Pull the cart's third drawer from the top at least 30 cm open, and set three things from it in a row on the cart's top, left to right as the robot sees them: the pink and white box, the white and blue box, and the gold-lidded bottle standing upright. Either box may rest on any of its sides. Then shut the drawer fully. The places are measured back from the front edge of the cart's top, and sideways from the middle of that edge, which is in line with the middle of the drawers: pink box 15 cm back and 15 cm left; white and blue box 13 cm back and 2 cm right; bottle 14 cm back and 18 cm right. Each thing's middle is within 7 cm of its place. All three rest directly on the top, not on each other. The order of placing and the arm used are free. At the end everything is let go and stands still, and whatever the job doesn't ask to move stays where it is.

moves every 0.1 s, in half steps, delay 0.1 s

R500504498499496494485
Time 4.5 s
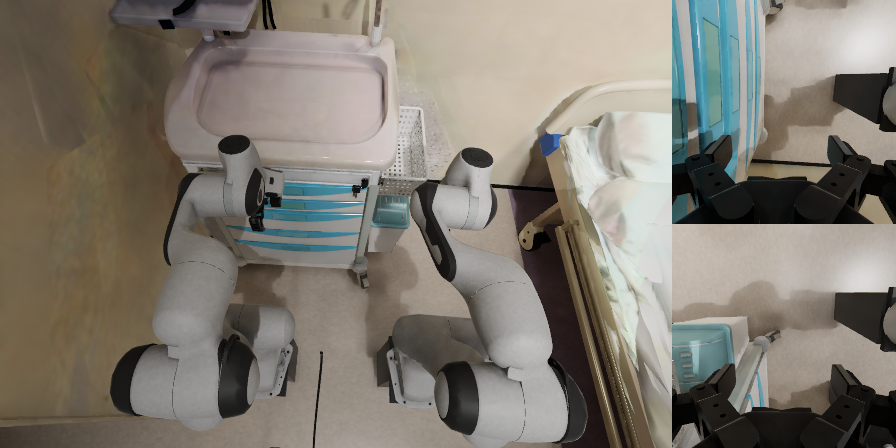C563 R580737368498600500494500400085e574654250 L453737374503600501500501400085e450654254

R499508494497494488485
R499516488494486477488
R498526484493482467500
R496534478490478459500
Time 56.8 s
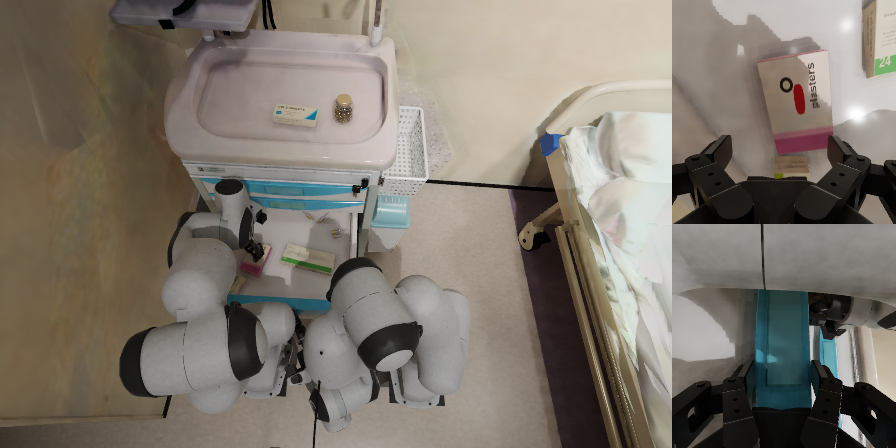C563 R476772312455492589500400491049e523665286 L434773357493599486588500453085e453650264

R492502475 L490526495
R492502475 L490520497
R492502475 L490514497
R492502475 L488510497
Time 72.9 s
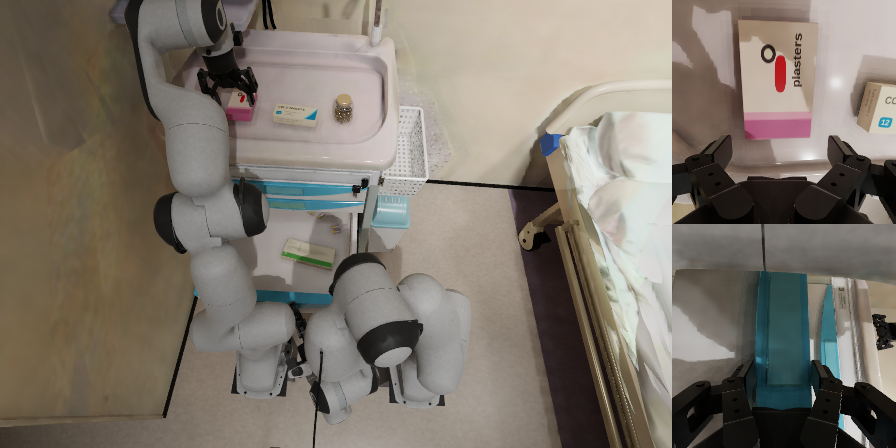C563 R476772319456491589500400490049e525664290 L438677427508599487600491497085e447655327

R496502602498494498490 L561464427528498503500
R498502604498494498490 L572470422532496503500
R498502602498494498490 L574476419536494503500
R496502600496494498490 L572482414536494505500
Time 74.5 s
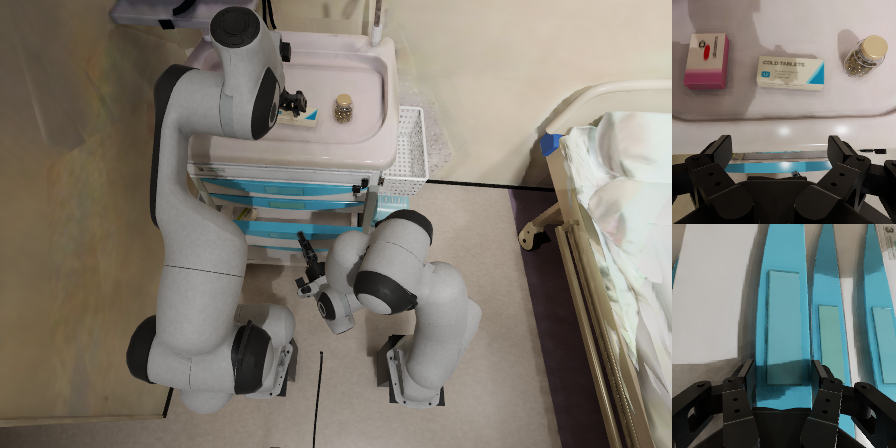C563 R478772379454491588500400490049e536662312 L472654398501590544600502494085e455650264

R498502566 L500524498504494496500
R497502554 L500522496504494496500
R496502544e501502506 L501520494502494498500
R497502534e500500500 L501516492
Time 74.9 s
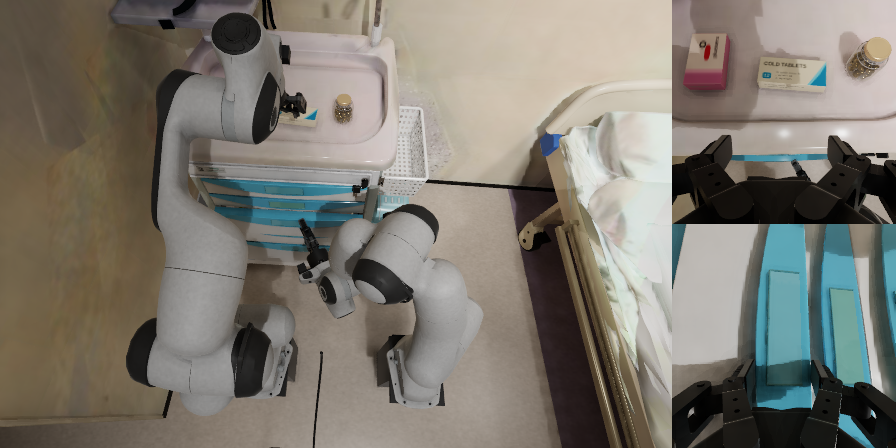C563 R479772388454491588500400490049e537662315 L472656398501589545600501495085e455651263

R496502526 L503508492
R496502518 L502504496
R495502514
R495502514
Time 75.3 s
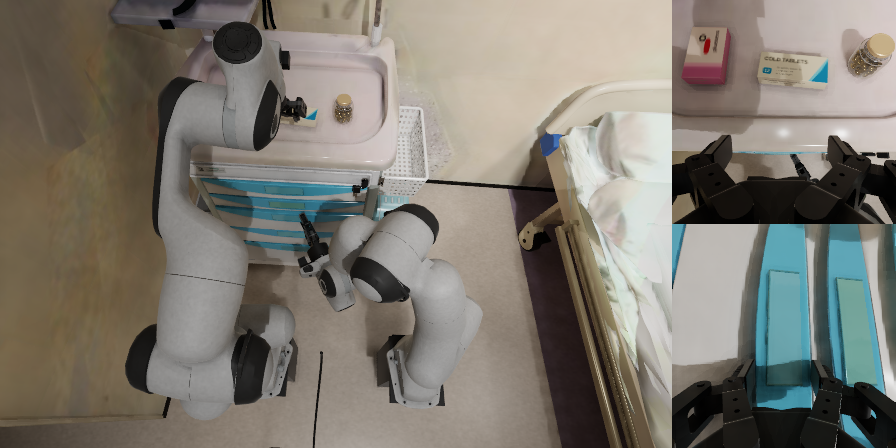C563 R479772394454491589500400490049e536663316 L472657397501589545600501497085e455652260

R496502516 L500498504
R496502518 L500498504
R496502516e495500491 L500498504
R496502522e493500493 L500498504
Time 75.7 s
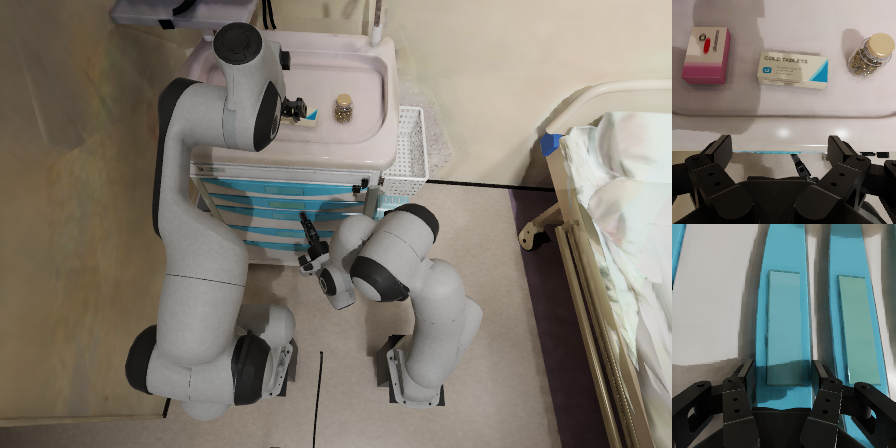C563 R479772394454491588500400490049e536663316 L472657397501589545600501497085e455652260

R495502528 L502498504
R495502528 L502498504
R495502528 L500498504
R495502528 L500498504
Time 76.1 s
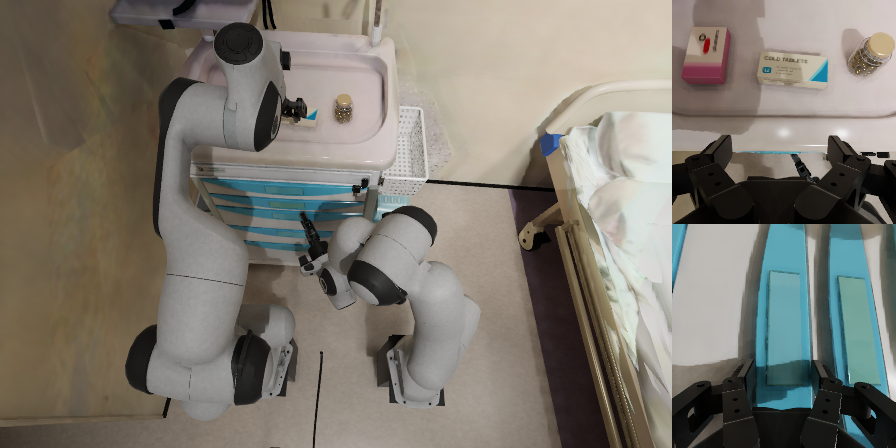C563 R479772394453491588500401490049e535663314 L472658397501589545600501497085e455652260

R495502528 L500496502
R495502528 L500496502
R495502528 L500496502
R495502528
R495502528
R495502528
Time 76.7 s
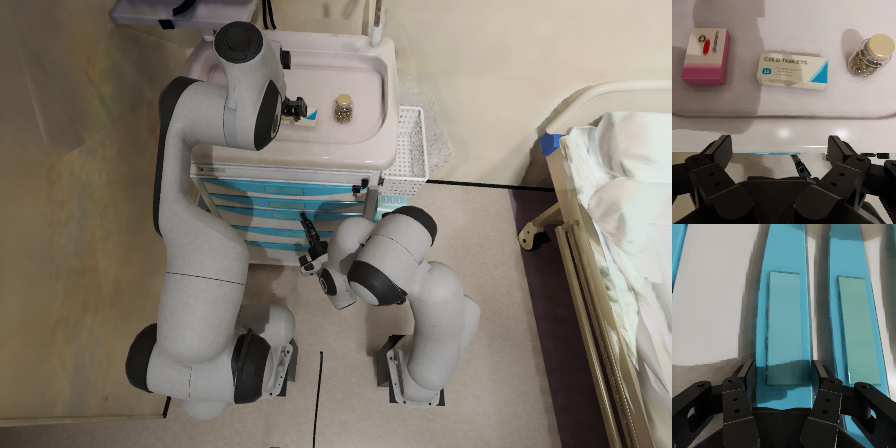C563 R479772394453491588500401490049e535663314 L472657397501589545600501497085e455652261

R495502528
R495502528
R495502528
R495502528
R495502528
R496502520496500500517
R495504512496500500517
R495506508496500500520
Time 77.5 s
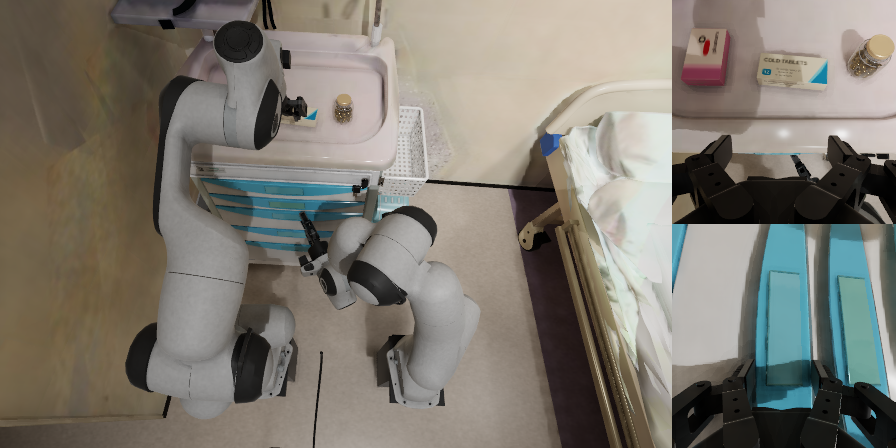C563 R479772394453491588500400490052e535663314 L472657398501589545600501497085e455651261

R498508502496500500514
R500510496498500498509
R505512490e489504491
R504510474e488500483
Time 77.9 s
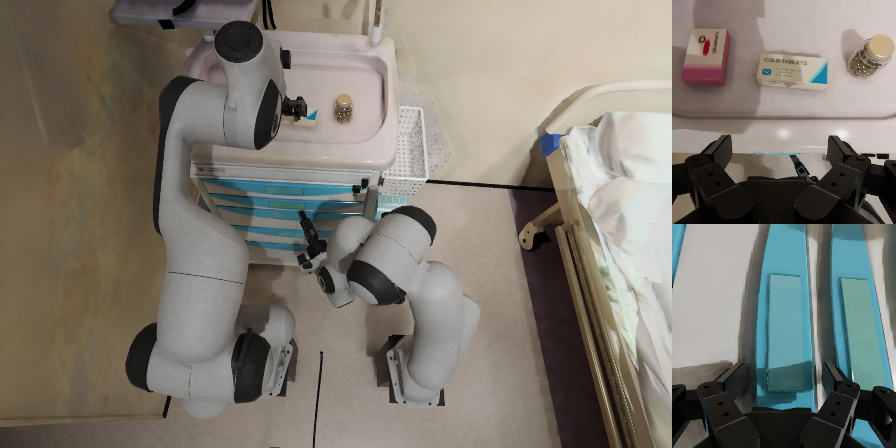C563 R477773395453492588501400491073e534663314 L472657398501589545600501497085e455651261

R506508460
R506506438
R509502425
R514496433
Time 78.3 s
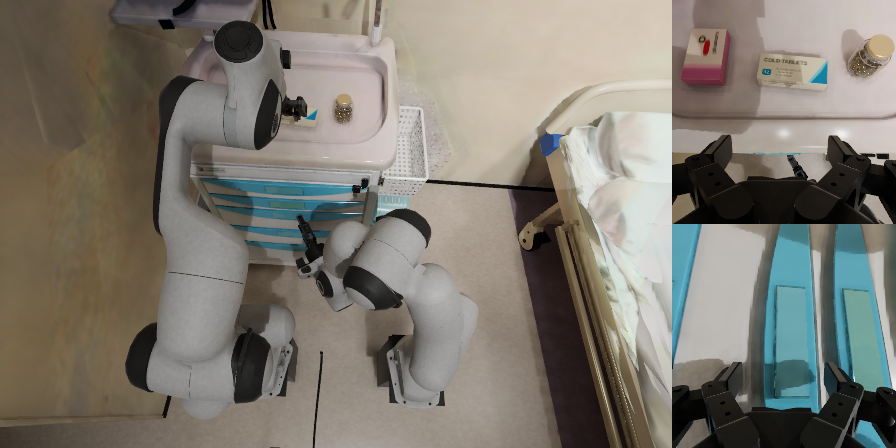C563 R476775390452493588500400492073e532664312 L472657398501589545600501497085e455651261

R516490435
R520482442
R521480446504504502500
R521478450504504502500
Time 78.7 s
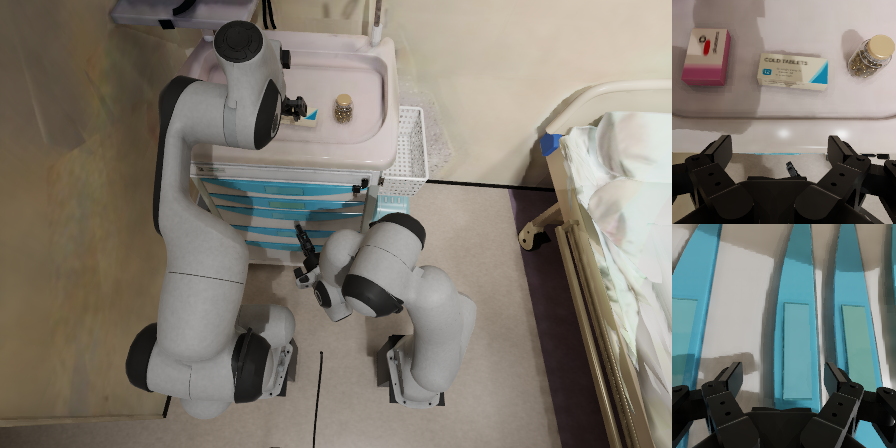C563 R475777383452495588499400494073e531664309 L472657398501589545600501497085e455651261

R522476456506504501500
R522474462506502501500
R524474464506502501500
R524474464
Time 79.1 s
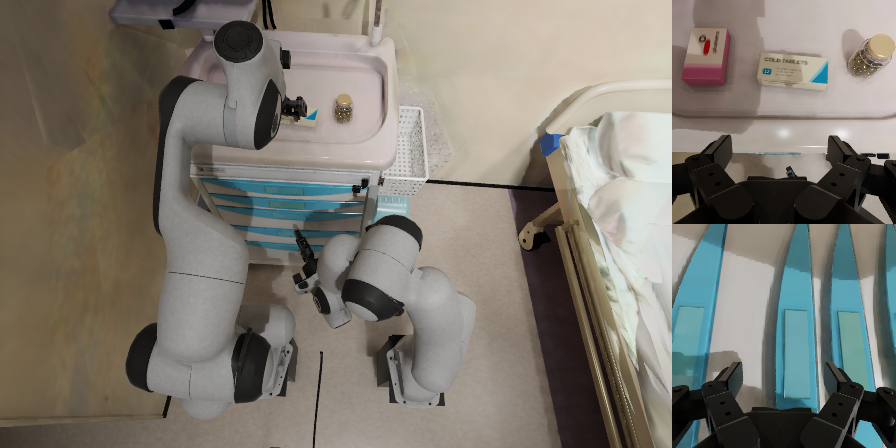C563 R475777380452494588500400494073e530664308 L472657397501589545600501497085e455651261

R524474464
R522472464
R523472470
R522472476
